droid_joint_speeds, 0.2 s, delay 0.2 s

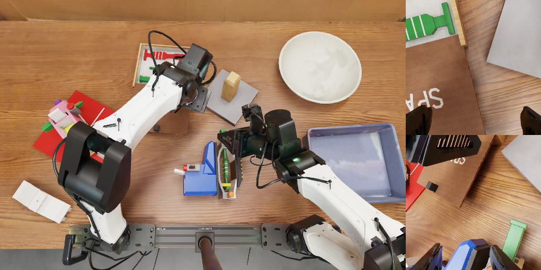R joints 22 73 30 0 -30 24, 272 -50 124, 41 70 -59, 35 -72 -60, 39. L joints -28 112 86 -46 -6 -9, 395 53 105, 30 -6 -95, -32 -95 -4, 66. Camera 55 23 816, 30 -1 -95, 0 -100 1

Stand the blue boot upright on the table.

[0.00, -0.01, -0.02, 0.04, 0.00, 0.04, 0.61, 0.00, 0.01, -0.01, 0.00, 0.00, 0.00, 0.32]
